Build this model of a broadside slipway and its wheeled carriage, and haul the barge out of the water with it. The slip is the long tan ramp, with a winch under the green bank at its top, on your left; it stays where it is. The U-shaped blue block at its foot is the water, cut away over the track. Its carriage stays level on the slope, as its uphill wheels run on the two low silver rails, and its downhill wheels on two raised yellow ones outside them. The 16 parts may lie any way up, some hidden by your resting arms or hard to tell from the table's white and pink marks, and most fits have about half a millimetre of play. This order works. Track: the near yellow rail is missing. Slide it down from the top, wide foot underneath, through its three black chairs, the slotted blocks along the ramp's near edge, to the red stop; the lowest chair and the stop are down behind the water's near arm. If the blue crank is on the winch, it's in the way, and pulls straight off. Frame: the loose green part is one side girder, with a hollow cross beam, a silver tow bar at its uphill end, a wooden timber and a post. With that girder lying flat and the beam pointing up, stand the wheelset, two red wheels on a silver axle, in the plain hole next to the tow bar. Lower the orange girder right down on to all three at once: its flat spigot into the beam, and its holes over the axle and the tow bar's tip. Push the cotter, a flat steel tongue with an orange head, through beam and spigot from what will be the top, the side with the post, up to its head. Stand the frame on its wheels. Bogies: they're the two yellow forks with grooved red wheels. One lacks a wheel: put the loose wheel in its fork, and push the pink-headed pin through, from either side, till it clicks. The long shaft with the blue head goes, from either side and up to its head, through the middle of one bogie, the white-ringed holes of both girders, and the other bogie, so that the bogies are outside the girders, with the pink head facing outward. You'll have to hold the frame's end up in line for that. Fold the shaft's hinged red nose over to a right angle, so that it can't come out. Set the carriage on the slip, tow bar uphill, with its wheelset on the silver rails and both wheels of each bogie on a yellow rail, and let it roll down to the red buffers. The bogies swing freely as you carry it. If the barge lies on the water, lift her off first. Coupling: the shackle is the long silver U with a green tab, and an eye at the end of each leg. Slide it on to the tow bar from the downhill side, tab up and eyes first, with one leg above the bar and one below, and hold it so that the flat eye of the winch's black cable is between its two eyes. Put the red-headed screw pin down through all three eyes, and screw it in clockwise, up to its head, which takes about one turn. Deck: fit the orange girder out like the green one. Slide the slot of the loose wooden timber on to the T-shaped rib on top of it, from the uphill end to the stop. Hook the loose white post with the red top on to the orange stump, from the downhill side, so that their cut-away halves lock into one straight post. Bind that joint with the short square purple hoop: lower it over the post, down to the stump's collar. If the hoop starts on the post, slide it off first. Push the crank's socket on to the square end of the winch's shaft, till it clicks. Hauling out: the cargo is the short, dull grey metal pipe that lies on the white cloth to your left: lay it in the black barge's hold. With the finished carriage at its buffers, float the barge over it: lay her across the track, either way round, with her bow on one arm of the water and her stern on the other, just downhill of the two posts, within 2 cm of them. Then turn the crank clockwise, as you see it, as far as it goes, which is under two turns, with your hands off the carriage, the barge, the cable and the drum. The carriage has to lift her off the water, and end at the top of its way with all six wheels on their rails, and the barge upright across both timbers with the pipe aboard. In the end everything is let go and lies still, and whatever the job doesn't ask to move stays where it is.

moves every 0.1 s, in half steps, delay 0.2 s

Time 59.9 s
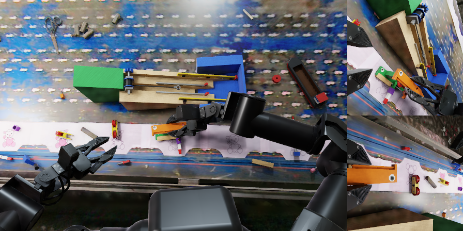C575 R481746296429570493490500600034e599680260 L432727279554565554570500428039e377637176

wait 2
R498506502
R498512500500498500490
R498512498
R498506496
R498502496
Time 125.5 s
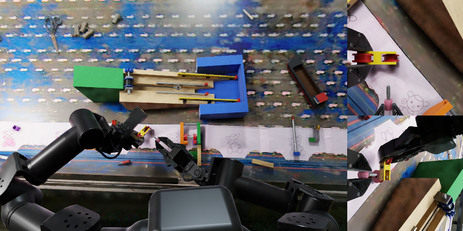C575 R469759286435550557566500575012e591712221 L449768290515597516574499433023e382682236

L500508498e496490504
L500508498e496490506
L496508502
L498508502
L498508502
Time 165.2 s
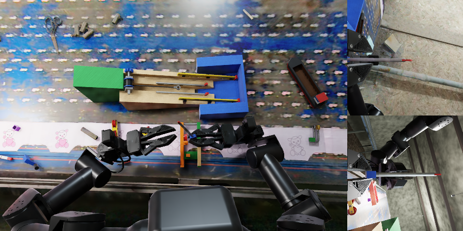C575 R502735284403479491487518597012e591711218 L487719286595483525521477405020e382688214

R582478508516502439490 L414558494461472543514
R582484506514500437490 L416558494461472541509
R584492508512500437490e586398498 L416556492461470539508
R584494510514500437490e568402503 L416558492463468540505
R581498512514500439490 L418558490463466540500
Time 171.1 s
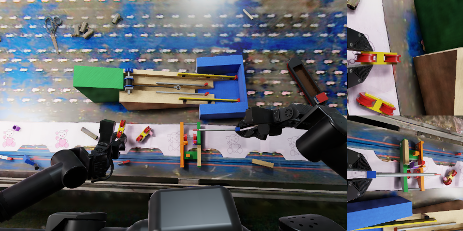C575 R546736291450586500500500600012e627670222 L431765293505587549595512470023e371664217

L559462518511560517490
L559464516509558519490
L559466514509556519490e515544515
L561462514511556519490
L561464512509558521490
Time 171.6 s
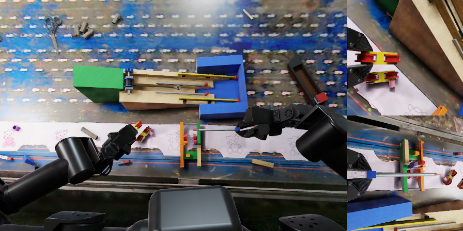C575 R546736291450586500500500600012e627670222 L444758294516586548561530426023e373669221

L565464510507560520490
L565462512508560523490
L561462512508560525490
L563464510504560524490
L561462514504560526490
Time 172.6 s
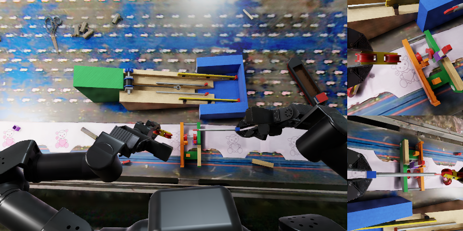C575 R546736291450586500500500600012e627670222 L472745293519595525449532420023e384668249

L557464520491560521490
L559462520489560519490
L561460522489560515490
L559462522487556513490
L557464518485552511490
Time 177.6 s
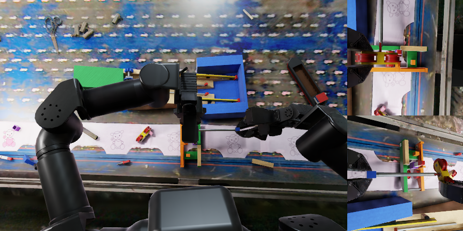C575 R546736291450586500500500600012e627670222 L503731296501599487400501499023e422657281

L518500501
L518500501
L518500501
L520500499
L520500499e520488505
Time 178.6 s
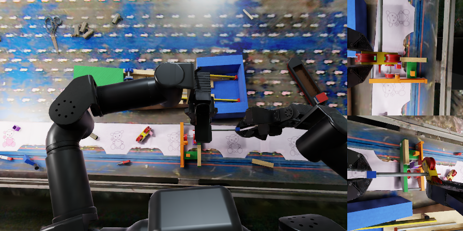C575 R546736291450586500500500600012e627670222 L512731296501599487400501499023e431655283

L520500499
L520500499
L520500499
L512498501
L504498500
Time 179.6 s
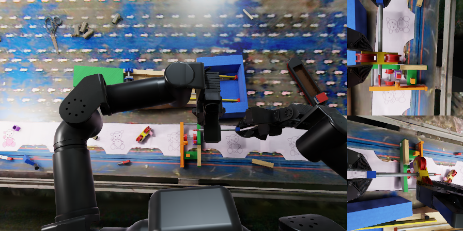C575 R546736291450586500500500600012e627670222 L517731296501599487400501499025e435655284

L500498500500500500508
hold
hold
hold
hold
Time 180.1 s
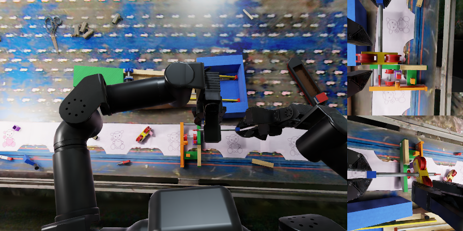C575 R546736291450586500500500600012e627670222 L517731296501599487400501499045e435655284

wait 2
L500470504
L499440508
L501438514
L499454512
L498478506
L500492504
hold
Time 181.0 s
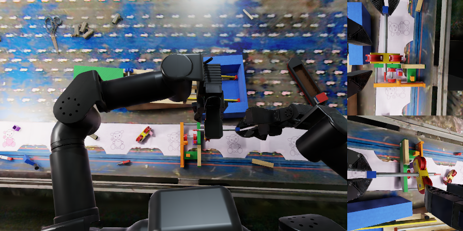C575 R546736291450586500500500600012e627669222 L517720298501599487400501499045e434651284

hold
R509510485 L496472498500486494500
R518522469 L494444496501470488500
R536540444 L483410489501452480500
R543550431 L469390478502442476500
R549558421 L446430462500438474493
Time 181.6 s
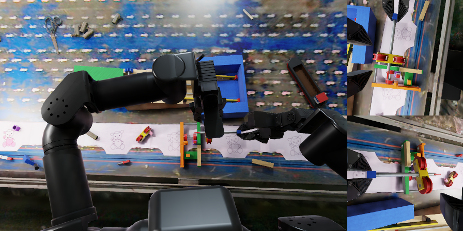C575 R548739286448586501500498600012e629662219 L517710296511599488403508478045e425649282

R550558417494500500490 L433478447496438474493
R554560415494500500490 L437552448488438473492
R556560418494502498490 L453596461486440473495
R543546433 L462626465478442472500e423616421
R531534450 L472630470474442472500e436620409
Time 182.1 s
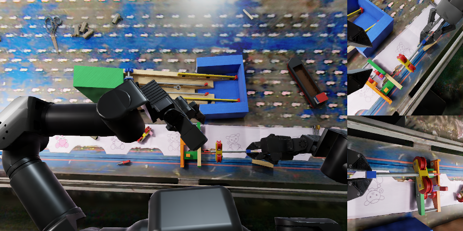C575 R559751269448585501500499600012e632640216 L505710287540592498435527429037e399653268

R516518475 L480638471468442470500
R509510489 L484638471466446470500
R504502498 L483628479466452472500
R504502498 L485618483468456476500
L487586489477470484500e492544443
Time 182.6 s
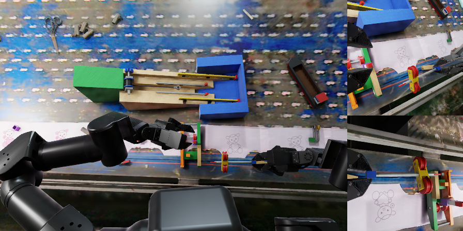C575 R563755263448586500501500600012e631636216 L502739283564577504483519403036e386675249

L491558489485482489500e497532462
L498528496492492493500
L496514496
hold
hold
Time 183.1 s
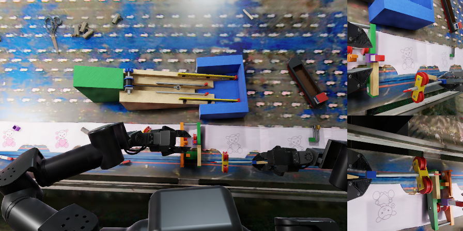C575 R563755263448586500501501600012e631636216 L501751282570571505499508400036e384683239

hold
L516518501
L534534502
L538542499
L536538498
L524528500
L516520499
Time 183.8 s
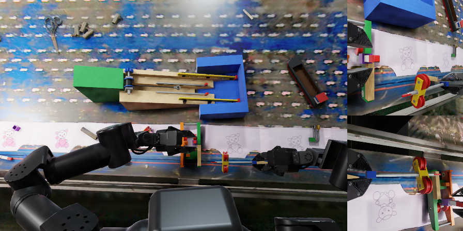C575 R563756263448586500501501600012e631636216 L507758283570571505499508400036e388687241

L508512501
L502506500
L498504500500498500472
L498504500500498502472
L498504500500498502479
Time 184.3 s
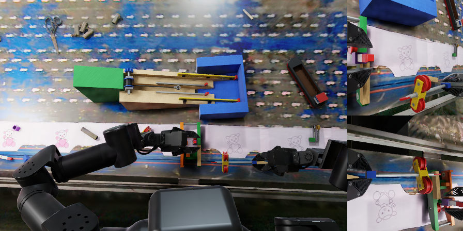C575 R563756263448586500501501600012e631636216 L510760283571571505499508400029e391690243

L500502502500500500489
L498502502500500500489
L498502500500500500489
hold
hold
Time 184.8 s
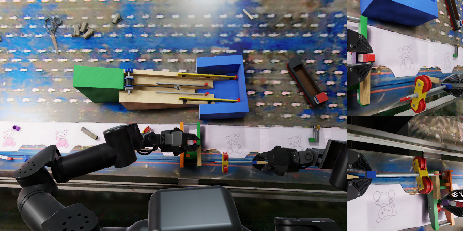C575 R563756263448586500501501600012e631636216 L510760283570571505499508400020e391690243

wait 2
L500500502494500500490
L500500506490500501490
L499500508488498501490
L499500508486498501490
L499500508486500501490
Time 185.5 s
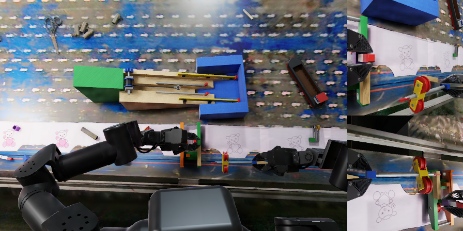C575 R563756263448586500501501600012e631636216 L510759283570571502500502400020e392690244

L499500508488500501490
L500500506486500501490
L500500506486500501490
L500502506492500501490
L500502504
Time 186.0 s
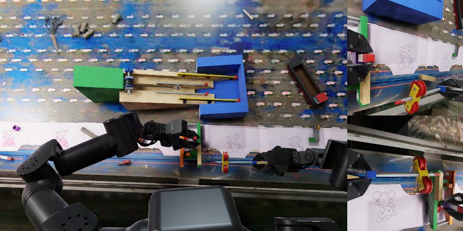C575 R563756263448586500501501600012e631636216 L510759285570571493499490400020e394690247

hold
hold
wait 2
R494520500
R488542499
R476566498
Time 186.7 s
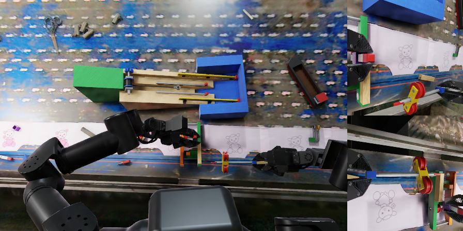C575 R563757263449586500500500600012e631640216 L510759285570571492499489401020e395690248

R470578500
R472562498
R478542499
R490522499
R494508500
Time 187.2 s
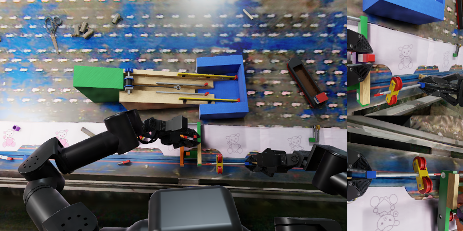C575 R559772263449586500500500600012e631657212 L510759285570571492499489401020e395690248

hold
hold
hold
hold
hold
hold
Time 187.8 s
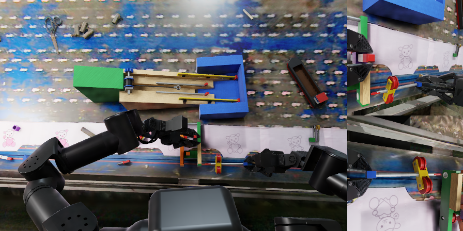C575 R558773262448586500501501600012e631660212 L510759285570571492499489401020e395690248

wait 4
R488498501
R476498504
R476496502
R490498501
R498500500
R500500500
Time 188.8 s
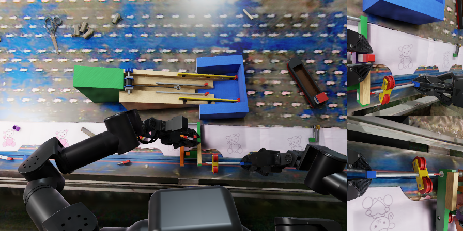C575 R555773263449586500501501600012e630663211 L510759285570571492499489401020e395690248

R496498500
R494498500
R492498499
R490498501
R490498499
R490498499
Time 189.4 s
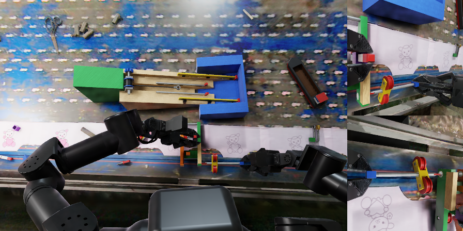C575 R554773263449586500501501600012e630663211 L510759285570571492499489401020e395690248

R492500499
R490500499
R490498499
R490498499
R494500500
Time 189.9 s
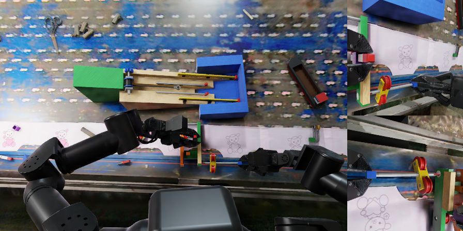C575 R552773263449586500501501600012e630664211 L510759285570571492499489401020e395690248

R496500498
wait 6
R496500500
R494500498
R492500499
R490500501
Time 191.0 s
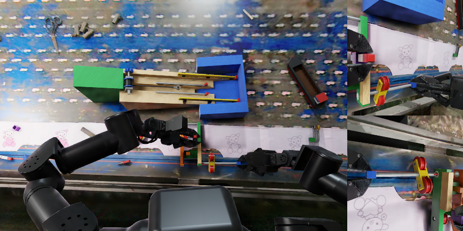C575 R551773263449586500501501600012e630665211 L510759285570571492499489401020e395690248

R490500501
R490498501
R490500501
R490500501
R490500499
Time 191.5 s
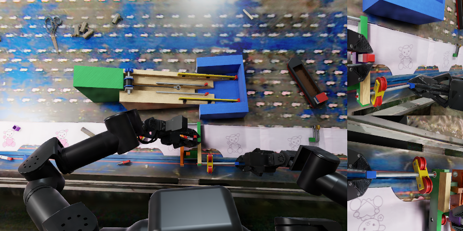C575 R549773263449586500501501600012e629667211 L510759285570571492499489401020e395690248

R490498499
R490498501
R490500501
R490500501
R490500499
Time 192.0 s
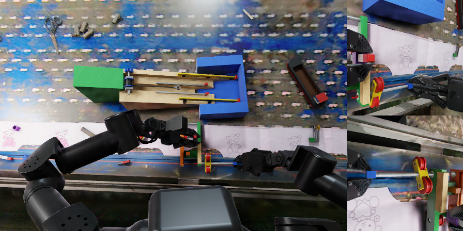C575 R547773263449586500501501600012e629668211 L510759285570571492499489401020e395690248

R490500501
R490500501
R490498501
R490498499
R490498501
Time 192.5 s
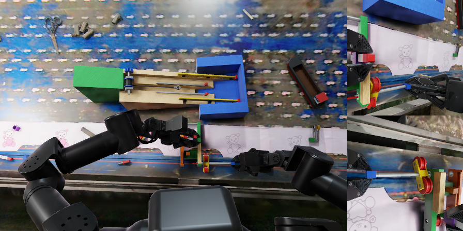C575 R545773263449586500501501600012e628670211 L510759285570571492499489401020e395690248

R490500501
R490500501
R490500499
R490498499
R490498501
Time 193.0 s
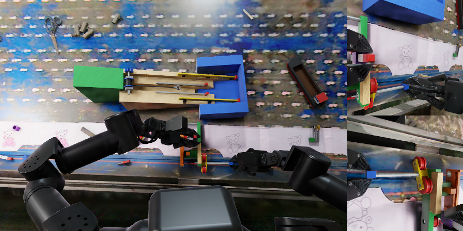C575 R544773263449586500501501600012e628672210 L510759285570571492499489401020e395690248

R490500501
R490500501
R490500501
R490498501
R490498501
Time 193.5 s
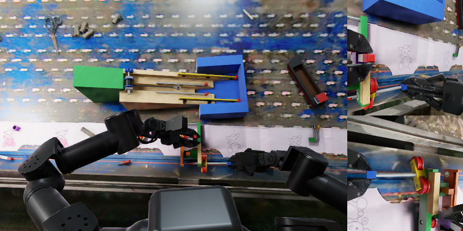C575 R542773263449586500501501600012e627674210 L510759285570571492499489401020e395690248

R490498499
R490500499
R488500501
R488498501
R490498501
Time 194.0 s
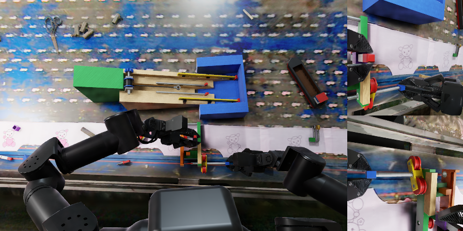C575 R540773263449586500501501600012e626675210 L510759285570571492499489401020e395690248

R494500502
R496500500
hold
hold
R496500502
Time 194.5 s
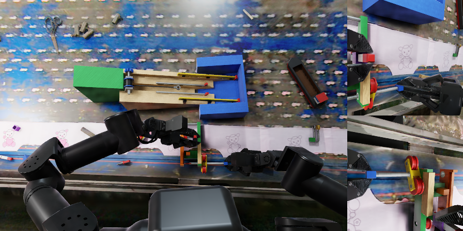C575 R539773263449586500501501600012e626676210 L510759285570571492499489401020e395690248

R492500501502498502490
R490500501
R490500499
R490498499
R490498499
R488498499
